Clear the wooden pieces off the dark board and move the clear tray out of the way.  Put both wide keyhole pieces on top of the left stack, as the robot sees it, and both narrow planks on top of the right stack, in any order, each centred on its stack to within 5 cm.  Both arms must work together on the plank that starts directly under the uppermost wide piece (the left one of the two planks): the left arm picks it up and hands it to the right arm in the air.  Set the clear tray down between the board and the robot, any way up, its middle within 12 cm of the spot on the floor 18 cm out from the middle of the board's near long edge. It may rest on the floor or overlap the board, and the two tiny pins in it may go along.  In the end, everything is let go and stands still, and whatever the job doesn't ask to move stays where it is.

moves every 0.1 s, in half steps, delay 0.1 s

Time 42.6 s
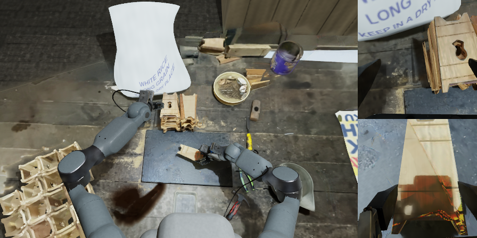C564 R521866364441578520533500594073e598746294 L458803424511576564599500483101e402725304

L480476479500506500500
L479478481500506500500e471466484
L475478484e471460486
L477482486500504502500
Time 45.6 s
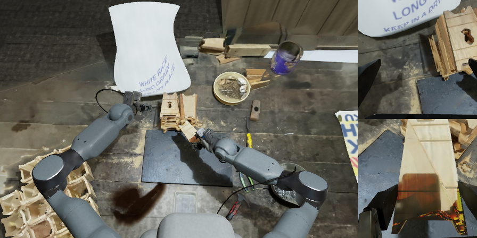C564 R516823376462578550580500561073e612737288 L447794417515576563597500476101e389711297

R487476565500528500490e455494543
R494488559500526500490e459482543
R503496566502524496490
R501506568500524498490
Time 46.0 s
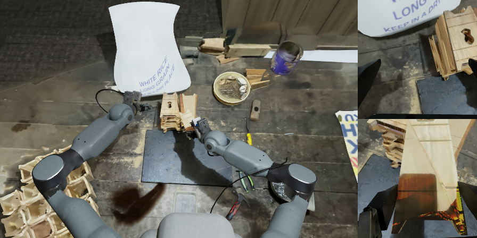C564 R512817388472578556590501543073e603738296 L447794417515576563597500476101e389711297

R499506574500524498490
R506504554500516498490e462486531
R504506554500518500490e458482531
R509510568502522498490
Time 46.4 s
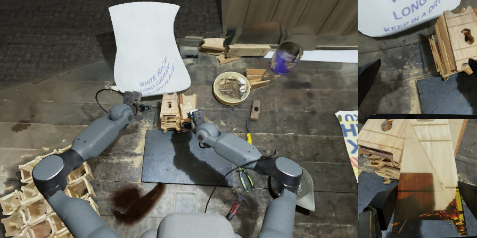C564 R510817400480578559595501530073e592738302 L447794417515576563597500476101e389711297

R501512574500524498490
R508510552500518498490
R510514553500518498490
R508528562500522498490e421498522
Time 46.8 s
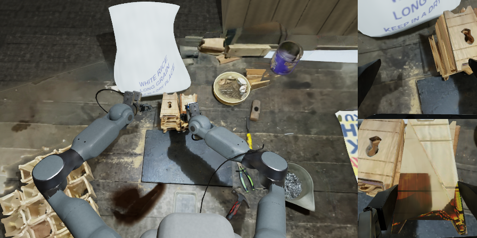C564 R508819411489578562598501517073e580738307 L447794417515576563597500476101e389711297

R502526556500520498490
R515532535500510496490
R517542517
R516540505
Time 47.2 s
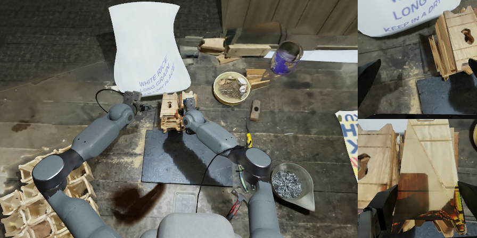C564 R507824420494578563600501508073e568738310 L447794417515576563597500476101e389711297

R510534497
R508518497500500498518
R506510498500500498518
R504506498500500500515
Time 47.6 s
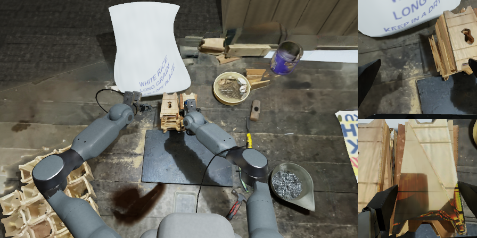C564 R508828421495578563600500507080e565740310 L447794417515576563597500476101e389711297

R504506498500500500505
R506506496
R506506496e500492504
R506482496e515482507
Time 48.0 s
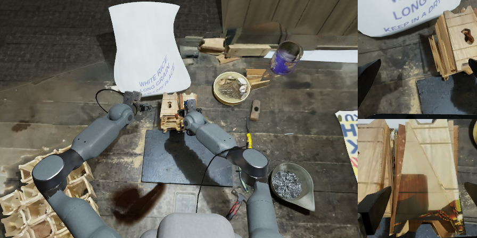C564 R508829420495578562600501507089e567739310 L447794417515576563597500476101e389711297

R508450499
R525424484500494500500
R540416465500486500500
R555420454500480502500
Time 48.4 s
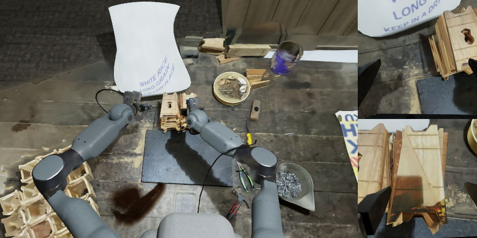C564 R513819418494578562600499510089e576734309 L447794417515576563597500476101e389711297

R552428444500478502500
R554432440500478502500
R554432440500478502500
R531460462500488500500e561452478
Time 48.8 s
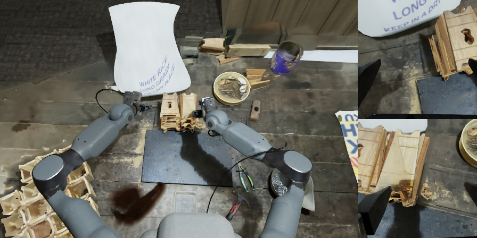C564 R527805408485578561597500524089e599726303 L447794417515576563597500476101e389711297

R505486484e518470497
R487502491
R496504496
R498502498
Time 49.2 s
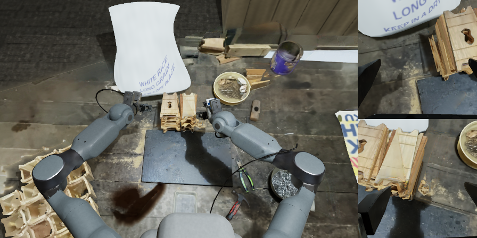C564 R530801405483578560596499527089e606721301 L447794417515576563597500476101e389711297

hold
hold
hold
hold
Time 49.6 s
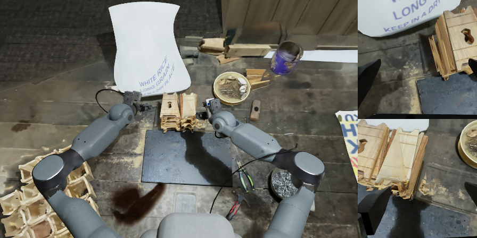C564 R529801404483578560596499527089e605721301 L447794417515576563597500476101e389711297

hold
hold
hold
hold
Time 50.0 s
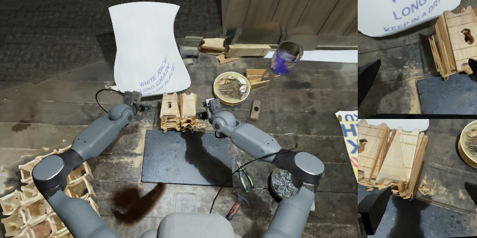C564 R529801404483578560596500527089e605721301 L447794417515576563597500476101e389711297

hold
hold
hold
hold
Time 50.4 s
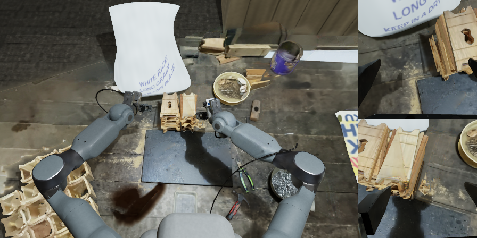C564 R529801404483578560596500527089e605721301 L447794417515576563597500476101e389711297

hold
hold
hold
hold
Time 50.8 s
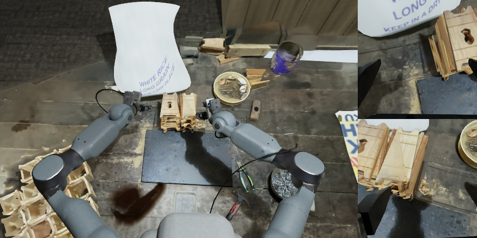C564 R529801404483578560596500527089e605721301 L447794417515576563597500476101e389711297

done
